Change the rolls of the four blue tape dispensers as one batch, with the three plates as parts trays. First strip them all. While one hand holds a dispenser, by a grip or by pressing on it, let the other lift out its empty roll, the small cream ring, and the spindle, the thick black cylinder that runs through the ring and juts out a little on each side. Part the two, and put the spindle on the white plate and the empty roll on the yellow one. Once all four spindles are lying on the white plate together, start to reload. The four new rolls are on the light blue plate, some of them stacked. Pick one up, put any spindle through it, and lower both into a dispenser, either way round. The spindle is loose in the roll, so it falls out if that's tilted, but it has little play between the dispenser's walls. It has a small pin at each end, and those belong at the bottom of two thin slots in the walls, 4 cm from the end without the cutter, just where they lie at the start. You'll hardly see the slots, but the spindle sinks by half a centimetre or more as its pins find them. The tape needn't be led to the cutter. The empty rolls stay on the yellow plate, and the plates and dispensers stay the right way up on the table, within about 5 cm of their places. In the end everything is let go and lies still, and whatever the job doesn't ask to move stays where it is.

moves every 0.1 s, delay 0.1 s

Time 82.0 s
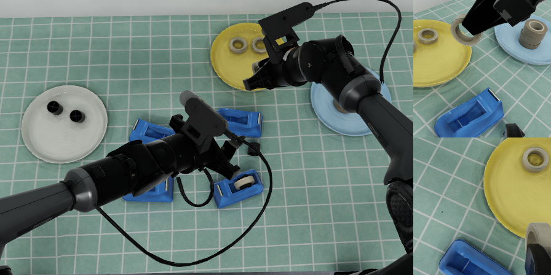C569 R528679356473584547589504545011 L514674320562559551571485431043

R508515534504505500490 L508517498483492506500
R506510529504504500490 L506514498487494505500
R506514529504505500490 L506515498487494506500
R507518532504506500490 L508516498484492506500
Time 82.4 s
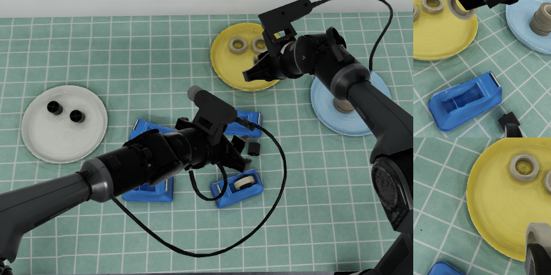C569 R529685363475584549591503542011 L516677320555569547577478440043

R507513527504505500490 L507514498487493505500
R507518525504505500490 L506515497486492506500
R507524525504505500490 L507516497484491507500
R505517521504505500490 L509518497482488508500
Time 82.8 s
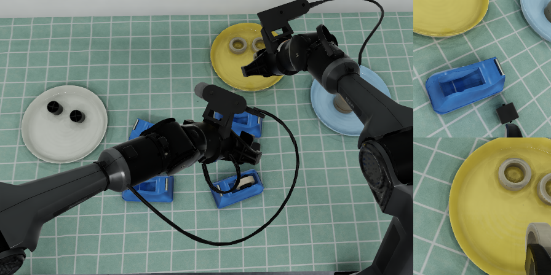C569 R531693370478583551593502537011 L518680321547578541584474453043

R505507514504503500490 L509519497480487508500
R504497510504502500490 L508519497480486508500
R503494509504501501490 L507519498480486508500
R502495508503501501490 L507519498481486509500
